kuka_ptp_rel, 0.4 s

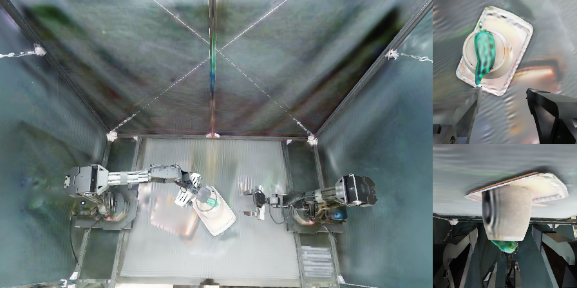R joints -6 -17 74 -6 -29 1, 23 -146 103, 3 88 -48, -100 2 -3, 68. L joints 10 -1 14 -14 63 42, 23 69 184, -17 -27 -95, -88 47 2, 55. Camera -231 -12 1238, 45 -1 -89, 2 -100 2

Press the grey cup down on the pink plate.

L: PTP_REL {A1 0.22, A2 -1.31, A3 0.79, A4 -0.01, A5 0.55, A6 0.11}
L: GRIP(54.9)
